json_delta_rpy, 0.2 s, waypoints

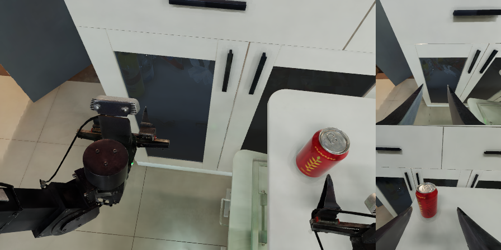R 248 -302 403, 99 1 -14, 2 -100 1, 88. L 363 107 381, 97 0 -22, -1 -100 -4, 46. Camera 76 -38 863, 48 6 -87, 11 -99 0

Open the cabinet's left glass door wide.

{"left": {"position": {"x": 15.4, "y": -24.6, "z": -3.7}, "rotation": {"roll": 0.1, "pitch": 1.1, "yaw": 0.5}, "grip": 0.51}}
